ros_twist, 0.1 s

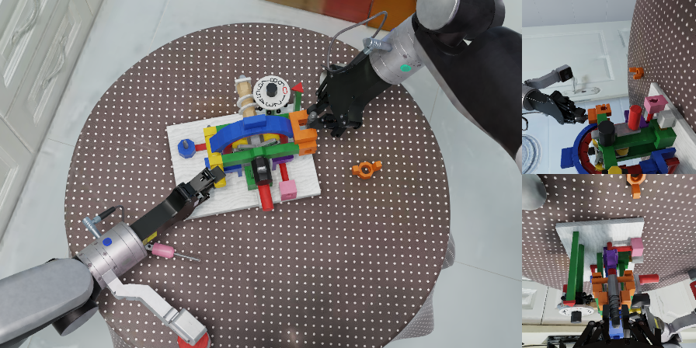R 518 -61 167, -18 54 -82, -97 -24 6, 14. L 433 78 122, 70 -71 -13, -3 15 -99, 16. Camera 123 -6 1075, 32 2 -95, 6 -100 0

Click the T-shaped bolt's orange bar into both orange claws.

right_twist: {linear: {x: -0.002, y: 0.020, z: 0.000}, angular: {x: 0.00, y: 0.00, z: 0.00}}
right_gripper: {position: 0.000}
left_twist: {linear: {x: 0.000, y: 0.000, z: 0.000}, angular: {x: 0.00, y: 0.00, z: 0.00}}
left_gripper: {position: 0.000}
